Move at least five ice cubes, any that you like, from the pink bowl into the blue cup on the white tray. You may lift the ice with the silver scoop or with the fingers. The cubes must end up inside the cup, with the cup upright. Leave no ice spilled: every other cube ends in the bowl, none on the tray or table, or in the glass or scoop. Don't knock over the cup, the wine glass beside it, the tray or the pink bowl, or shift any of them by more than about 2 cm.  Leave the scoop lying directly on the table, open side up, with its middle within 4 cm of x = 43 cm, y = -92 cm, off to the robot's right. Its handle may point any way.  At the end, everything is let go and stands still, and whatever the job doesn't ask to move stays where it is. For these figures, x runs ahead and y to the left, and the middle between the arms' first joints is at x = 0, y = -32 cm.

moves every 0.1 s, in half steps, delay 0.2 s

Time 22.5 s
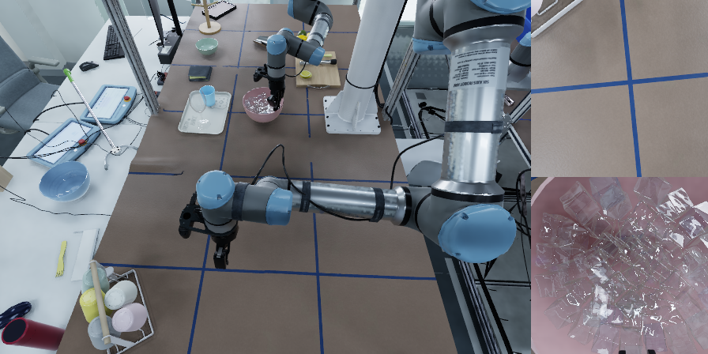C555 R512735514502600491548507587022 L473700325497600499512501599087

R488452503
R486450503
R484448503
R486454503
R486452503504500502490
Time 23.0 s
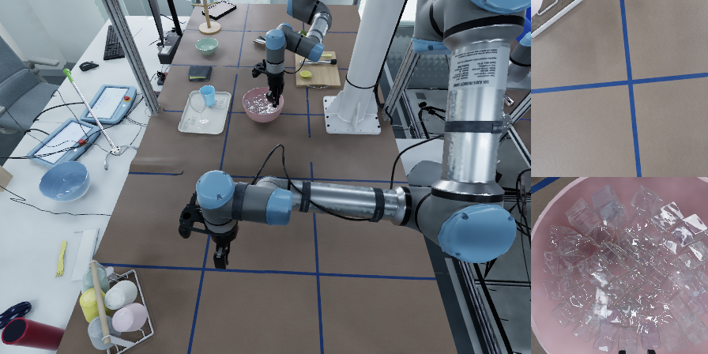C555 R510730515502600491549507587022 L473700325497600499512501599087

R488452503508498504490
R488448501512498503490
R488446501514498503490
R488444503514500503490
R490454500512500503490
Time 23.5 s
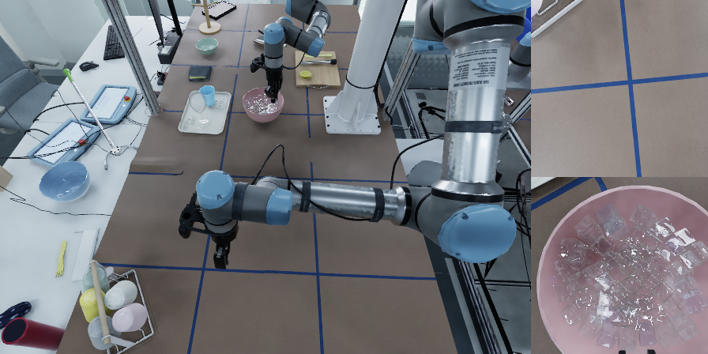C555 R508724516502600495548504588022 L473700325497600499512501599087

R492454500508500504490
R494454498
R496450496
R498446496
R498444496
